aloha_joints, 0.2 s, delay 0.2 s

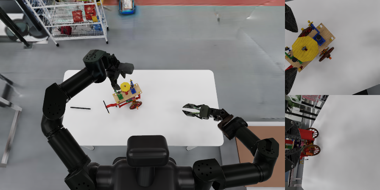R joints -65 -81 100 -94 132 26 -39, 412 -253 152, 29 82 -49, -96 25 -15, 17. L joints -122 35 -120 -85 43 21 -72, 518 141 311, -7 -22 -97, -96 29 1, 71. Camera 29 1 1346, 37 1 -93, 1 -100 -1
[-2.132, 0.606, -2.100, -1.490, 0.745, 0.374, -1.264, 0.76, -1.138, -1.421, 1.746, -1.643, 2.304, 0.446, -0.673, 0.18]

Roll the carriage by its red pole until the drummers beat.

[-2.195, 0.700, -2.116, -1.600, 0.797, 0.530, -1.213, 0.72, -1.138, -1.421, 1.746, -1.643, 2.304, 0.446, -0.673, 0.18]
